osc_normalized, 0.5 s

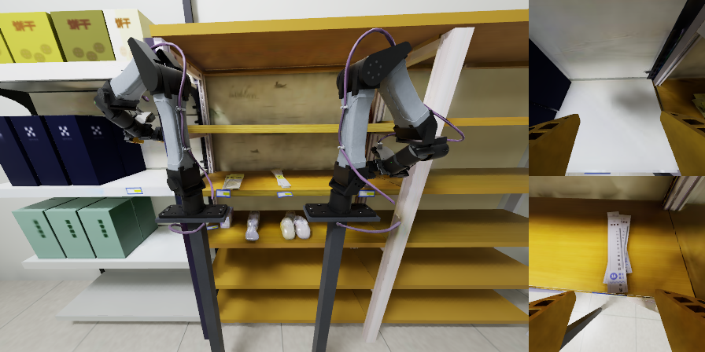R 168 -440 62, 75 8 -66, 10 -99 0, 93. L 272 510 209, 83 0 -56, 1 -100 1, 93. Camera -445 -4 264, 95 2 -31, 1 -100 -2

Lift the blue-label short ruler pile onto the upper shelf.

[0.073, -0.028, -0.022, 0.007, -0.006, 0.044, -1.00, 0.000, 0.000, 0.000, 0.000, 0.000, 0.000, -1.00]
